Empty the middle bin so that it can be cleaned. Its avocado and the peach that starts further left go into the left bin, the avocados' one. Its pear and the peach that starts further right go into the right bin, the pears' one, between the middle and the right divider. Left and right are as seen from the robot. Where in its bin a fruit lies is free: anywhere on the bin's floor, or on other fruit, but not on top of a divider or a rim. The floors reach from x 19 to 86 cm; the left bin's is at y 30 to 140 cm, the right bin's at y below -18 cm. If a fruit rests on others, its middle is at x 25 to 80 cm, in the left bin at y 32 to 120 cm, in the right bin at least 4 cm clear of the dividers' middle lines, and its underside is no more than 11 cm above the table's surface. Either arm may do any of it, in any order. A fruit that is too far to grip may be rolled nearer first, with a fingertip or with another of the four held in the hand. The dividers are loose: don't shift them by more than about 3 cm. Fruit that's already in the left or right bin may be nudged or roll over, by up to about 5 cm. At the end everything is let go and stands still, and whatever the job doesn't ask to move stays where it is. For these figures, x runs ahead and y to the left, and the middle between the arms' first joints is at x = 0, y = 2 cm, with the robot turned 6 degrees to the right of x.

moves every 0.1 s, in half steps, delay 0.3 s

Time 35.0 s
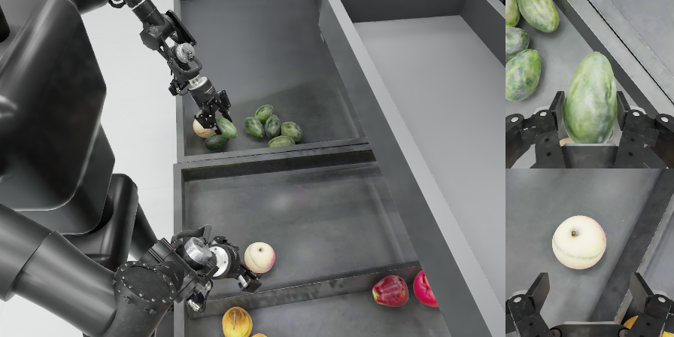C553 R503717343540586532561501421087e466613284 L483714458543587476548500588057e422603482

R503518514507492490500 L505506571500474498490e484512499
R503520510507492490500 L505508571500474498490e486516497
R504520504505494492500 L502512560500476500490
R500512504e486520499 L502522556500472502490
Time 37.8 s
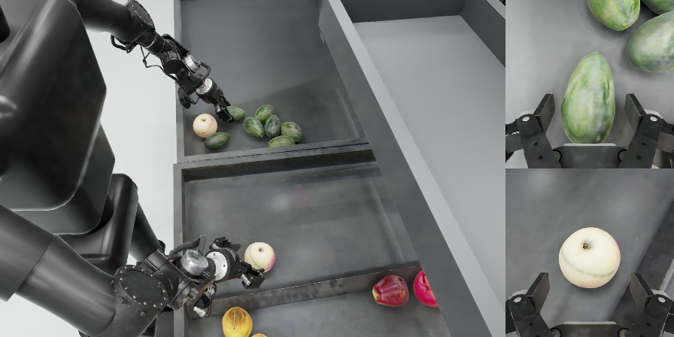C553 R505723348546578542567500426087e461622287 L486735495548587512476500597078e425626468

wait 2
R509516509 L494472500
R519532517 L486442497
R517526513 L486452499
R517528513 L484454497
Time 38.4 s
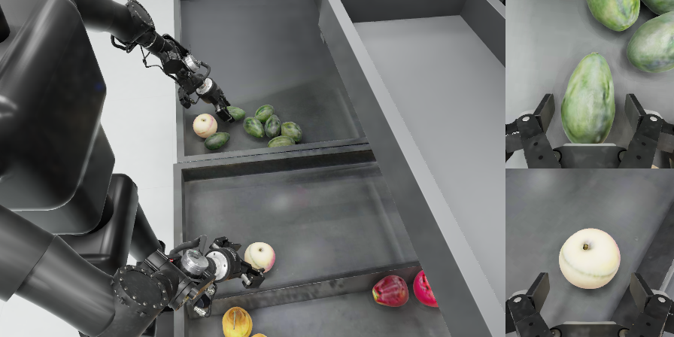C553 R505723349546578543568500426087e461623287 L486734495548587511476501597078e424625469

R521534518 L482440495
R515526515 L484452499
R506510504500502500460 L484454497
R502502498500502500460 L482448495
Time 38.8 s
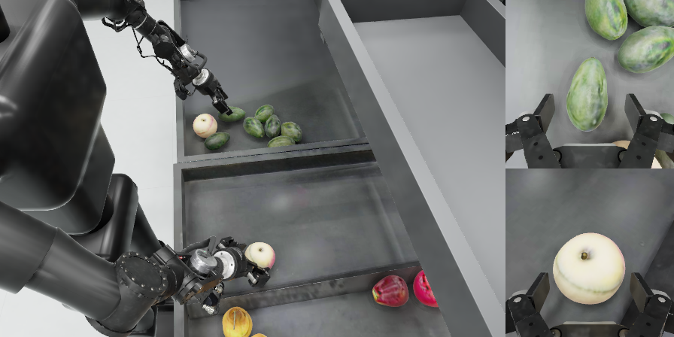C553 R509729352546578543568500427087e459627294 L484723495549587511476501597078e419615478

R500502498498502500460 L486452499
R500502498498502500460 L492478499
R500502498500500500460e494506496 L496496500
Re494506496 L496502500
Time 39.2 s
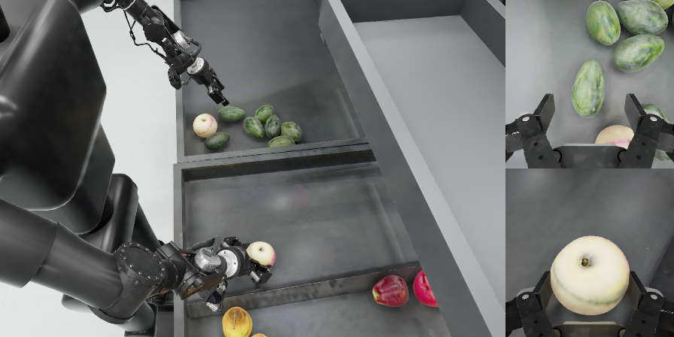C553 R510731353546578543568500426079e457630299 L481713494549587511476501597078e415605483

R500502496
R498484496
R498472496
R504464502
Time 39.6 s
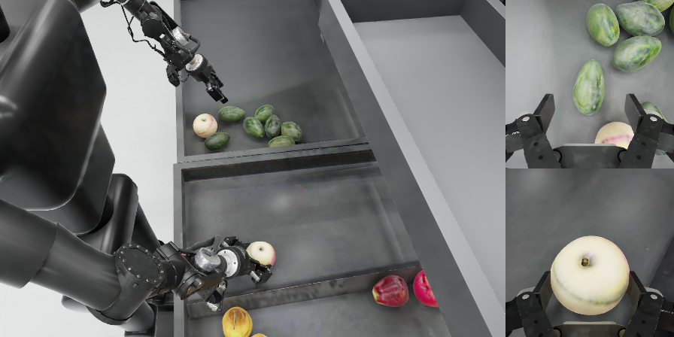C553 R510731354547577543568500426079e457630298 L481711494549587511476501597078e414602484

R506466504
R506472504
R508476505
R508476507
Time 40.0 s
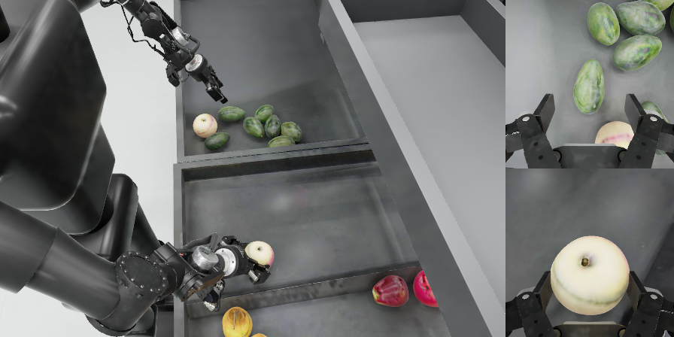C553 R509727352546579542567500426079e459627294 L480711494548587511476501597078e414602484

R508476507
R508476507e497498482
R508480505e495500484
R508486505
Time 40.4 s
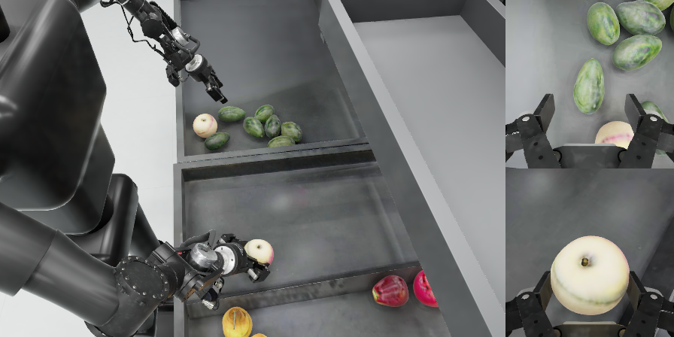C553 R509724352546579542567500426079e460625291 L480711494548587511476500597078e414602484

R506492504
R508492507
R508492505
R508492507
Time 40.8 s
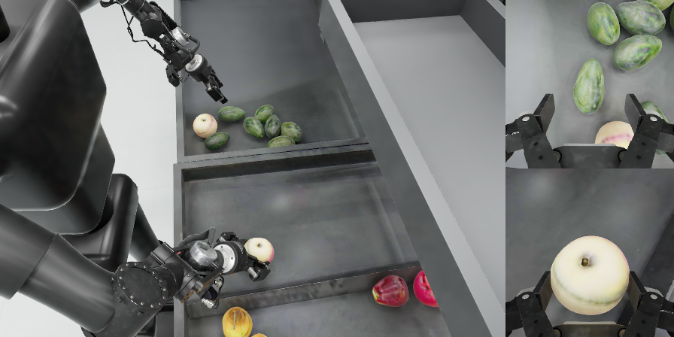C553 R509722352546579542567500426079e460624289 L480711494548587511476500597078e414602484

R508492507
R506494504
R504498502
hold
hold
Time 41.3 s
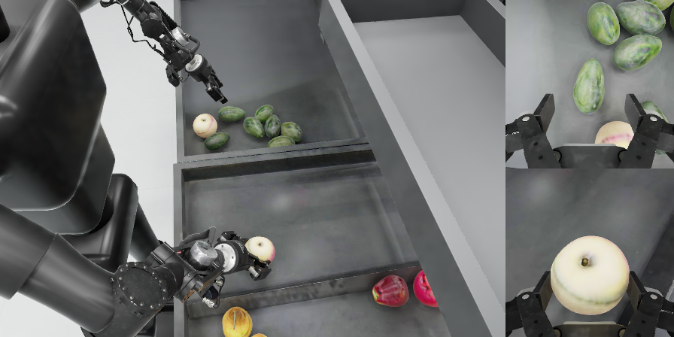C553 R509721352546578542567500426078e460624289 L480711494548587511476500597078e414602484

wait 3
R508470477500510500490
R515442453500520500490
R527450438500518500490
R529474436500512500490
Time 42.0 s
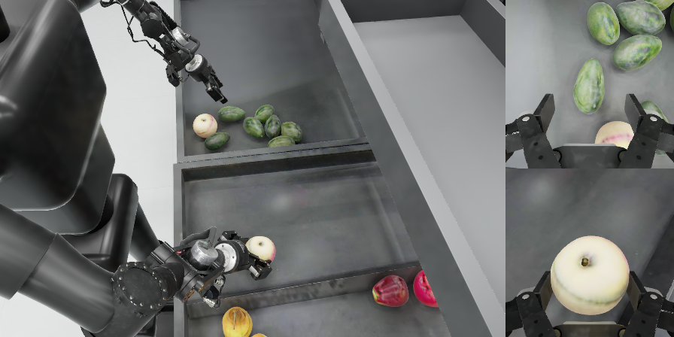C553 R510720352547578542567500425078e460623287 L480711494548587511476500597078e414602484

R527488438498510500490
R526492440500510500490
R529494438500510500490
R529496436500510500490
